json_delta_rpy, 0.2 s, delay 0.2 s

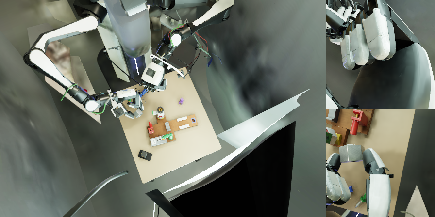R 374 -112 113, 23 19 -96, 27 -95 -12, 37, tips 43 104 67, 46 42 73, 22 75 5, 35 74 -9, 46 75 -28. L 321 11 213, -20 -26 -95, 56 -82 10, 25, tips 39 -99 72, 39 -47 74, 22 -73 14, 36 -74 -2, 51 -73 -16. Camera 766 -135 1452, -26 10 -96, 37 93 0

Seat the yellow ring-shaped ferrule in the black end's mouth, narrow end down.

{"right": {"position": {"x": -6.5, "y": 11.1, "z": 12.7}, "rotation": {"roll": 5.6, "pitch": 3.8, "yaw": -2.6}, "grip": 0.23}, "left": {"position": {"x": 15.2, "y": -3.0, "z": -1.6}, "rotation": {"roll": -0.6, "pitch": 1.9, "yaw": 7.6}, "grip": 0.14}}
